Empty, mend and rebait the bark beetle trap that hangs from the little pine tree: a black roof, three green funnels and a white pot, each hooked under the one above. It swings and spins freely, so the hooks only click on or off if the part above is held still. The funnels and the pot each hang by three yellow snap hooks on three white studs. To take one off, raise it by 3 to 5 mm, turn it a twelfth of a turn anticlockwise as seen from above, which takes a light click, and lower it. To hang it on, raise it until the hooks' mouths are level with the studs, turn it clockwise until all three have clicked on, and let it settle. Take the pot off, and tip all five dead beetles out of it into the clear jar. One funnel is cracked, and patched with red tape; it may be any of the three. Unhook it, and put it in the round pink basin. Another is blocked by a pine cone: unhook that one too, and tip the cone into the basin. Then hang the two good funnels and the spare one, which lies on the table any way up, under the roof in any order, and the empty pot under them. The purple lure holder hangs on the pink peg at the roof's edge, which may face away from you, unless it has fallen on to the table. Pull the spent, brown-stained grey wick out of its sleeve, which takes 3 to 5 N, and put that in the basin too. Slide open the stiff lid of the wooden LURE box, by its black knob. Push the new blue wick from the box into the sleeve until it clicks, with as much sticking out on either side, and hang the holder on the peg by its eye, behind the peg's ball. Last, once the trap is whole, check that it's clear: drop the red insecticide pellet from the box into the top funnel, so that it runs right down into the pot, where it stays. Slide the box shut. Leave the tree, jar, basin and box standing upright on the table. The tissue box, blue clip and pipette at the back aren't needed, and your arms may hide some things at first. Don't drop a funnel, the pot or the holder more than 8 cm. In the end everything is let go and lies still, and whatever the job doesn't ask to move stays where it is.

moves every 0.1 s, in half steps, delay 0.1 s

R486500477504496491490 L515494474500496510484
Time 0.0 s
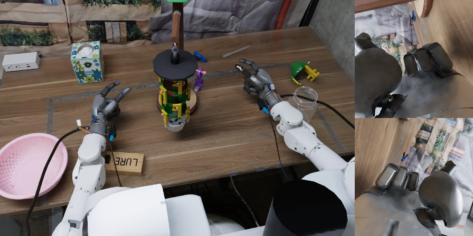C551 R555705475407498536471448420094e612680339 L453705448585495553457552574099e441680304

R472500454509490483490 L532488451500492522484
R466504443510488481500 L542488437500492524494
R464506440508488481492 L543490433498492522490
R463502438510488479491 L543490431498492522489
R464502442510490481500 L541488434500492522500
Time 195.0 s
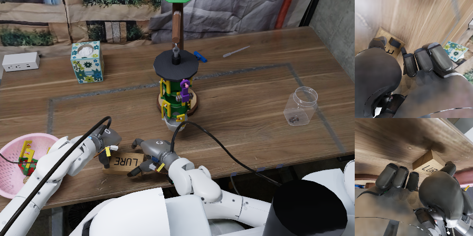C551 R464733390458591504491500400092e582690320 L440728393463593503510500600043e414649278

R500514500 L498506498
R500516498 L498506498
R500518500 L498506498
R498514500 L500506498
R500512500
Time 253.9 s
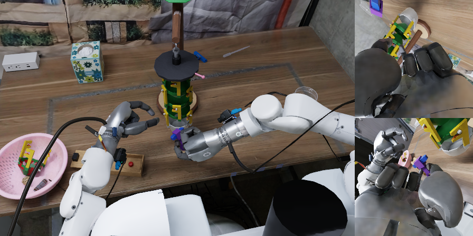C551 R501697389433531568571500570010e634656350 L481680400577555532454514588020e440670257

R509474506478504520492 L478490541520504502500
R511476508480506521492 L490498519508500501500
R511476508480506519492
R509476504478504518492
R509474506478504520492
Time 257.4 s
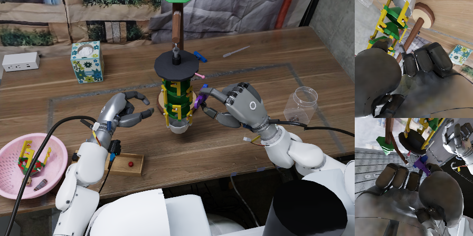C551 R514652391417510555494596473010e635671316 L478679407577551537455503589021e439673264

R512494502478504518492e478524453
R513498505478506518492e473526450
R517500507478506518492
R517504509476506518492
R516504511476506520492
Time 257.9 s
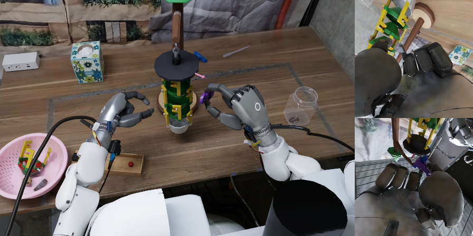C551 R517651392418508557478587456010e631675307 L478679407577551537455503589021e439673264

R516508511476504520492e470520454
R516512511476504520492e466520451
R519516516474506520492
R519518516474506520492
R517518515474504520492
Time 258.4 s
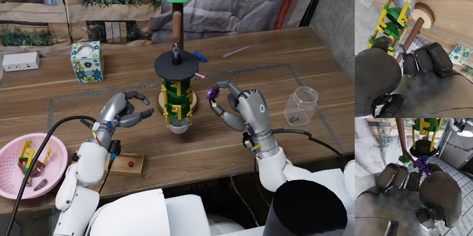C551 R522653396419505559461571441010e625679298 L478679407577551537455503589021e439673264

R514518513477504516492e469510460
R509514508484502511492e469510462
R511510508486502512492
R512510510484504511492
R509510508482504511492
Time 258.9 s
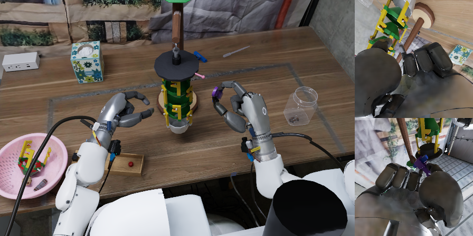C551 R525656399420505560452555432010e619680290 L478679407577551537455503589021e439673264

R507508507479502514492
R507508507477502516492
R504504503484502509492e475500469
R500500498495500503492e482500478
hold
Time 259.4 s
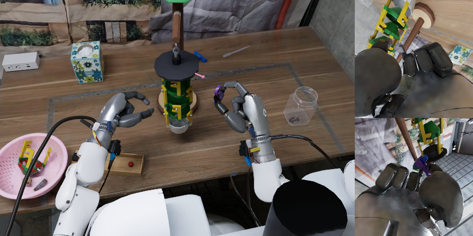C551 R526658400421507561446539425010e615680285 L478679407577551537455503589021e439673264

hold
hold
hold
R502502502489502506492
R503504507480502510492
R501502504475502514492
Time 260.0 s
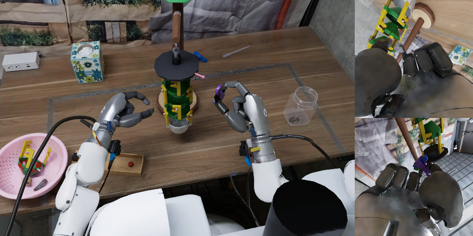C551 R527658401421507561445535424010e613680282 L478679407577551537455503589021e439673264

R500498500475502512492
R496496497475500512492
R496494497475500514492
R494492499473500513492
R492490499471500515492
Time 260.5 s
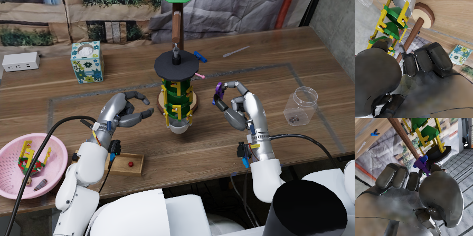C551 R526659402420513559442511419010e608679275 L478679407577551537455503589021e439673264

R487490502475500512492
R485492505482500509492
R485494505491500504492
R484494507
R484496507
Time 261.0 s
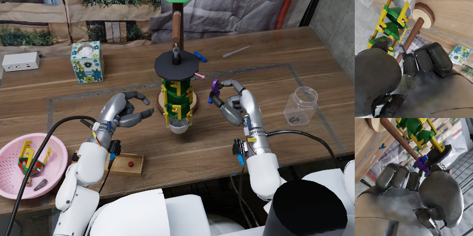C551 R523657403420517557441495419010e602679272 L478679407577551537455503589021e439673264

R486500508
R486500508
R491500506
R496500501
hold
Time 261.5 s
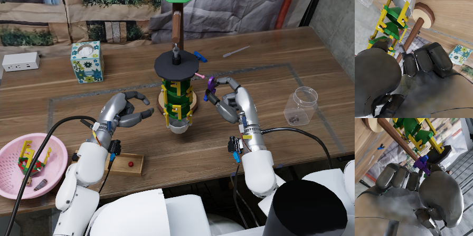C551 R521657404420516557441495419010e599681274 L478679407577551537455503589021e439673264

hold
L517502509501502496500
L533502518501506494500
L528502515501506496500
L526498513
L526500513502502498500
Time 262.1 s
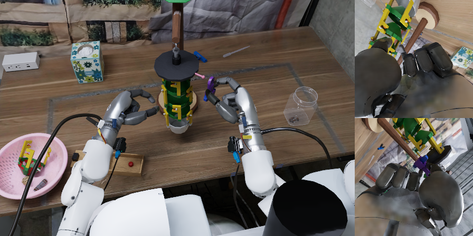C551 R521657404420516557442495419010e599681274 L482679409579549536457503590021e440675267

L530498514
L524500513
L519500510
L517498507
L515498505
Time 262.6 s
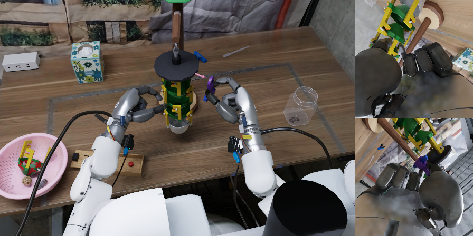C551 R521657404420516557442495419010e599681274 L487679412580549535458503591021e441677270

L517496505
L511498504
L509496504
L507498503
L506498501
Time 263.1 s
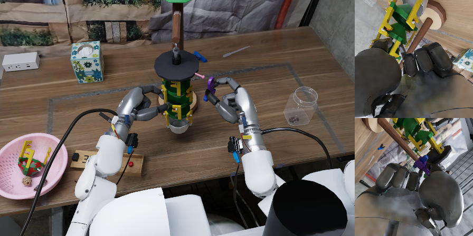C551 R521657404420516557442495419010e599681274 L490679413580548535458503591021e442678272

L504498501
L502498500500502500477
L500498500500502500477
L500500498500500500494
L500500498500500500495
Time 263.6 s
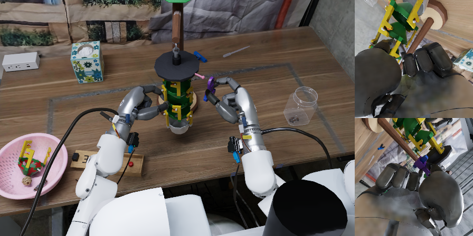C551 R521657404420516557442495419010e600681274 L490679413580548535459503591008e442678272

L500500498500500500495
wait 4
R500498502e514504515
Re541510540
R498494500e550510548
R496490499e529506530
R496492499
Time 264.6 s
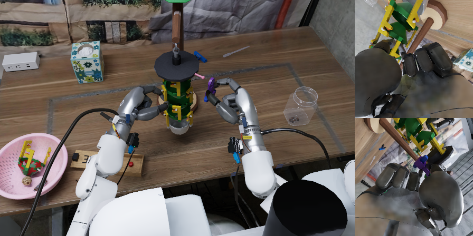C551 R521658404420517557441494419010e606682279 L490679413580548535459503591008e442678272

R500494500
R500496500
R500496500
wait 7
R500498500e514502515
Re539504544
Re545502553
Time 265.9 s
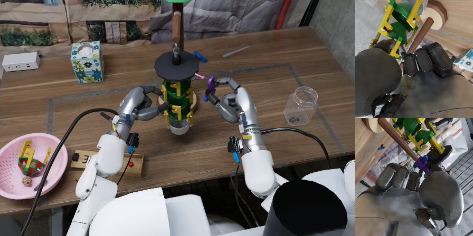C551 R521657404420517557441494419010e608682282 L490679413580548535459503591008e442678272

R496496499e525502531
R496496499
hold
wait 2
R496500501500502500492
R489496504500506500492
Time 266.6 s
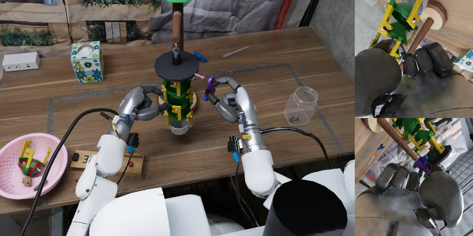C551 R521657404420516557441495419010e612683288 L490679413580548535459503591008e442678272

R485494503498508500492
R483494503498506500492
R482496507
R482498511
R481500513
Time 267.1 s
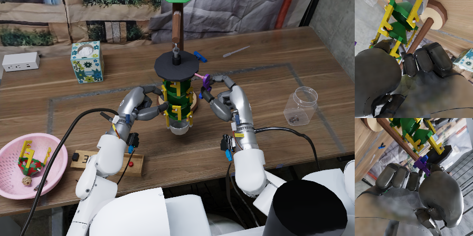C551 R517656406422517561438494422010e606685290 L490679413580548535459503591008e442678272

R482502511
R488502508
R490502508
R488502508
R488502508
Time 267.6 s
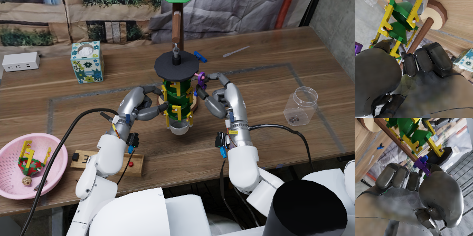C551 R514656408422517561438494422010e603687292 L490679413580548535459503591008e442678272

R491504504
R495508505
R497506504
hold
hold
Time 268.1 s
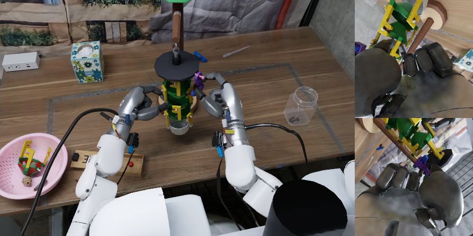C551 R513657409422517560438495422010e602687293 L490679413580548535459503591008e442678272

hold
R502502500500500502524
R502502500500500502524
R500502500500502500517
hold
hold
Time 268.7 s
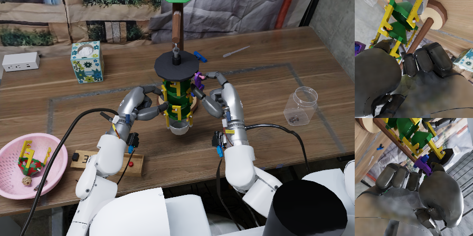C551 R513657409423517561437494422029e602687293 L490679413580548535459503591008e442678272

hold
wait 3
R519500485
R538500472
R547500466 L500500500500500500522
R547500466 L500500500500500500522
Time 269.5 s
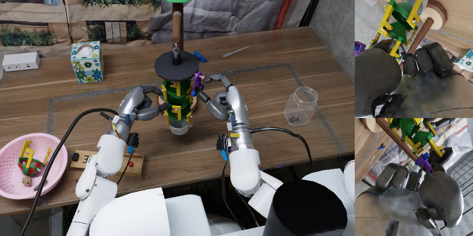C551 R517657406423517561437494422029e605686290 L490679413580548535459503591009e442678272

R528500479 L500500500500500500514
R512500490
L472500489
L445502478
L432522473495494507500
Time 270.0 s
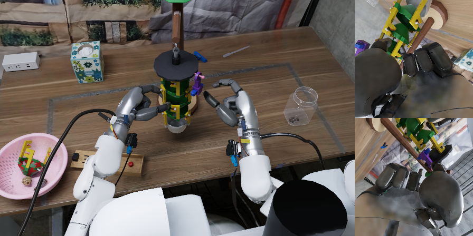C551 R522657402423517561437494422029e611682285 L488678412581547535459502591024e441677270

L436538472489490514500
L453552469484486519500
L465562469481482525500
L482546476485486517500
L484542477485488515500
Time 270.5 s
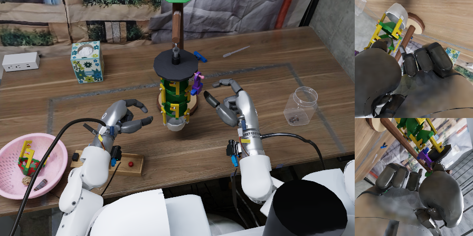C551 R522657402423517561437494422029e611682285 L476689405569562537449505586024e438671261

L476552475484484521500
L481542480487488516500
L488546477485488515500
L480556476481484523500
L490544478487488516500
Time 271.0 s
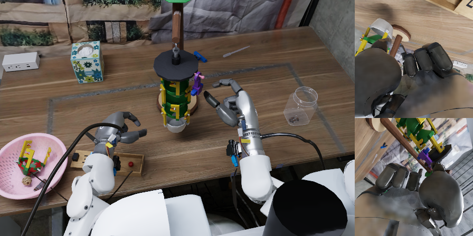C551 R522657402423517561437494422029e611682285 L469700401553577536438506578024e438669257

L492544476487488514500
L480556474484484521500
L490544480485488515500
L497540481487490514500
L487540483487488516500
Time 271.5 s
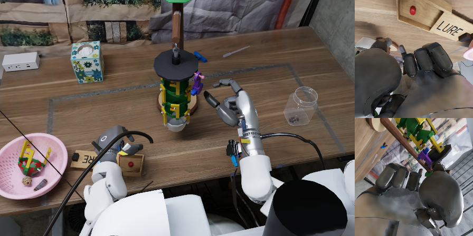C551 R522657402423517561437494422029e611682285 L464711396535588531428505569024e438668257

L491544482485490514500
L499526492492496509500
L499520494495496507500
L491522492494494509500
L494524491492494509500
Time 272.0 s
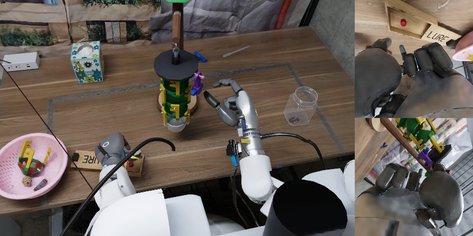C551 R522657402423517561437494422029e611682285 L462719392524594526422502563024e437670260

L497520493495496507500
L499518496495496505500
L495516495495496505500
L497514495495496505500
L495514495497496506500
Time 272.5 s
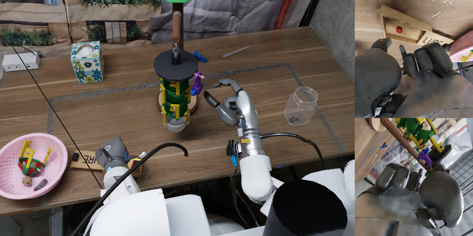C551 R522657402423517561437494422029e611682285 L460723391517596522420501560024e437671263

L499512496
L498508498
hold
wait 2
L498518500
L498532502
